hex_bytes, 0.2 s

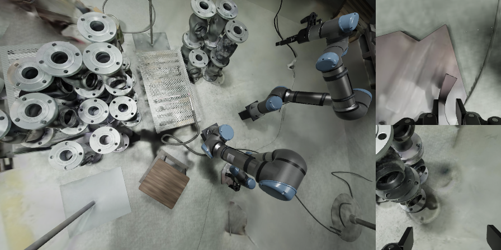R 785 578 701, -23 88 41, 88 1 48, 88. L 642 1112 -268, 0 100 -1, -95 0 31, 25. Camera 1172, 22 96 17, 97 -22 0

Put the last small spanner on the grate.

8008008008008008000018008007F1800800800FFF
